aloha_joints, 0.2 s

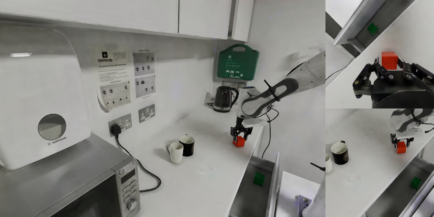R joints 4 -7 -28 -144 -6 136 21, 411 -189 38, -2 -1 -100, 64 77 -2, 65. Camera 238 785 585, 60 -72 -35, -77 -63 -1
[0.070, -0.122, -0.497, -2.506, -0.098, 2.380, 0.358, 0.74]

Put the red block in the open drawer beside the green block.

[0.075, -0.094, -0.504, -2.499, -0.064, 2.411, 0.340, 0.27]
